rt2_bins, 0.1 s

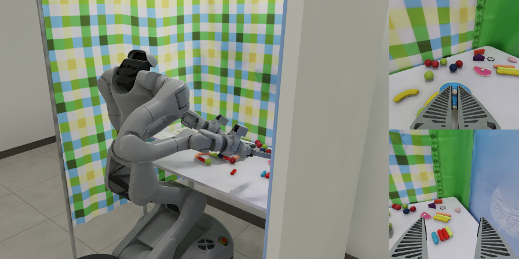R 326 -421 176, 88 -32 -35, -35 -94 -2, 119. L 524 -168 77, 72 -43 -55, -51 -86 0, 11. Camera -1012 -1138 825, 72 60 -34, 64 -77 0

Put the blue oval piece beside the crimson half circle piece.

0 128 128 128 128 128 128 2 122 106 128 128 128 118 242
